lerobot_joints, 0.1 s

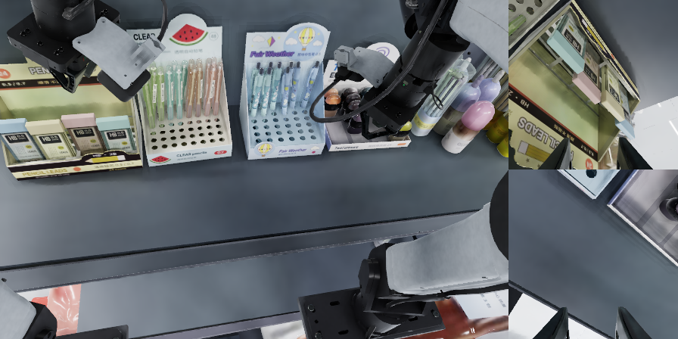R joints -13 78 65 -69 -3 -51, 248 -277 143, 16 2 -99, 62 -78 8, 30. L joints -22 97 102 -90 -14 101, 302 148 228, 17 19 -97, -84 55 -4, 29. Camera -91 15 554, 55 -17 -82, -18 -98 9
{"right_j1.pos": -13.0, "right_j2.pos": 77.8, "right_j3.pos": 65.2, "right_j4.pos": -68.8, "right_j5.pos": -3.1, "right_j6.pos": -51.2, "right_grip.pos": 30, "left_j1.pos": -22.5, "left_j2.pos": 96.6, "left_j3.pos": 101.9, "left_j4.pos": -90.1, "left_j5.pos": -13.7, "left_j6.pos": 101.2, "left_grip.pos": 30}

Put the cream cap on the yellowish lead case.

{"done": true}
